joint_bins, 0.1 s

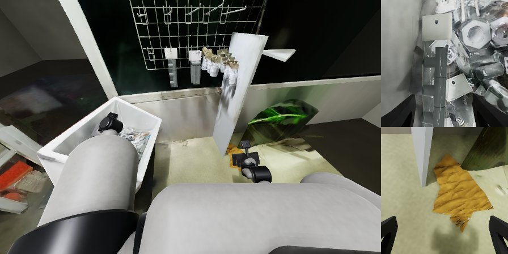R joints 41 18 4 -140 -6 49 -1, 419 -249 313, 73 -14 -66, -1 -98 20, 89. L joints 3 30 21 -111 -38 71 -49, 487 529 411, 40 40 -82, 4 -91 -42, 53. Torso joints 196. Base. Camera 63 61 918, 70 0 -71, 0 -100 0

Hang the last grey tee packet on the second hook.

128 128 128 128 128 128 128 253 126 128 130 134 129 125 128 154 128 128 128 128
